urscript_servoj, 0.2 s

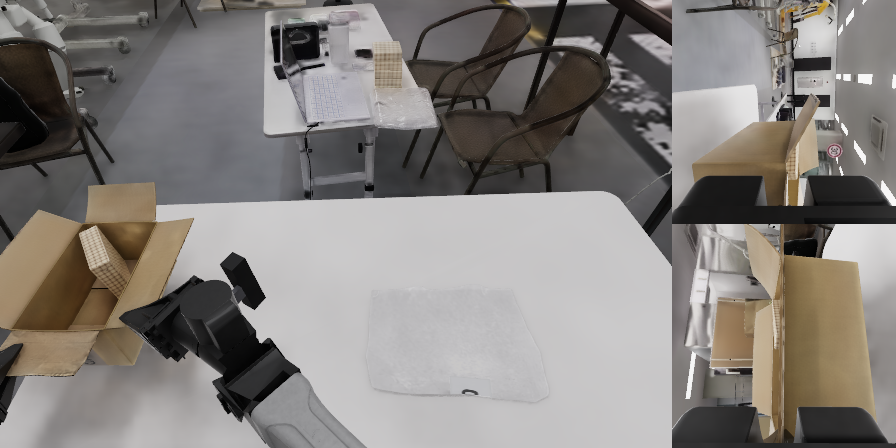R joints 47 160 144 6 -10 83, 465 343 163, 54 83 -15, 0 -17 -98, 2. L joints 45 104 45 51 32 -83, 412 477 157, 97 21 -12, 13 -2 99, 4. Camera 157 23 655, 72 6 -70, 5 -100 -3
servoj([0.8125, 2.7838, 2.5206, 0.1094, -0.1763, 1.4519]) # right
rq_move(249) # right
servoj([0.7770, 1.8221, 0.7816, 0.8966, 0.5601, -1.4426]) # left
rq_move(242) # left

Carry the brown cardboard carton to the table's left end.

servoj([0.8164, 2.8550, 2.5566, 0.1098, -0.1727, 1.4636]) # right
rq_move(255) # right
servoj([0.7840, 1.9192, 0.7663, 0.9661, 0.5719, -1.4295]) # left
rq_move(255) # left
